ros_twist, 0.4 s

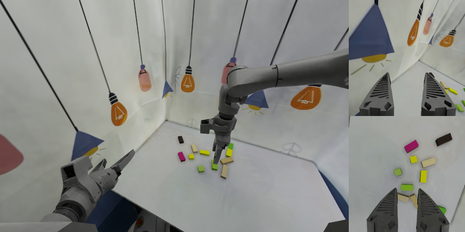R 287 -185 80, 0 0 -100, 97 -22 -1, 71. L 213 256 171, 93 -1 -38, 11 -95 30, 119. Base. Camera -117 24 588, 84 0 -55, -1 -100 -1

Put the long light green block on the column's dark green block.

right_twist: {linear: {x: 0.002, y: -0.002, z: -0.019}, angular: {x: 0.00, y: 0.00, z: 0.00}}
right_gripper: {position: 0.071}
left_twist: {linear: {x: 0.000, y: 0.000, z: 0.000}, angular: {x: 0.00, y: 0.00, z: 0.00}}
left_gripper: {position: 0.119}
cmd_vel: {linear: {x: 0.000, y: 0.000}, angular: {z: 0.000}}
